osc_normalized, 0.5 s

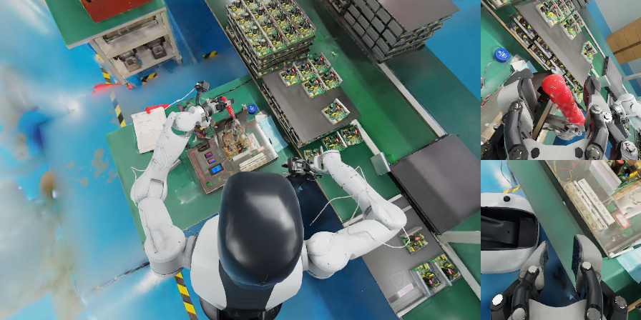R 376 -203 223, -1 81 -59, 100 1 0, 31. L 639 94 442, 62 -72 -31, -37 -61 70, 59. Camera 77 23 1299, 31 0 -95, 3 -100 1

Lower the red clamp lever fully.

[0.006, 0.003, 0.003, 0.000, 0.000, 0.000, 0.46, -0.082, -0.072, 0.101, 0.090, -0.120, -0.045, 0.01]
